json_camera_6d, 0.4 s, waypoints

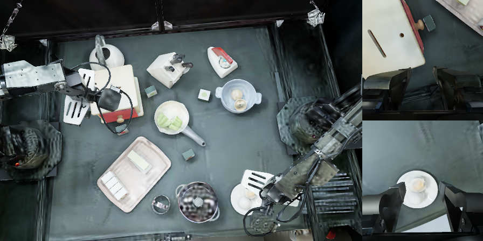R 238 194 793, 4 25 97, 92 37 -13, 49. L -269 -37 788, 0 28 96, -17 95 -27, 34. Camera 909, -1 -27 -96
{"right": {"position": [0.238, 0.194, 0.793], "rotation": [0.389, -0.895, 0.220, 0.921, 0.368, -0.132], "gripper": 0.049}, "left": {"position": [-0.269, -0.037, 0.788], "rotation": [0.985, 0.162, -0.051, -0.170, 0.946, -0.275], "gripper": 0.034}}

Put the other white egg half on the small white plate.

{"done": true}
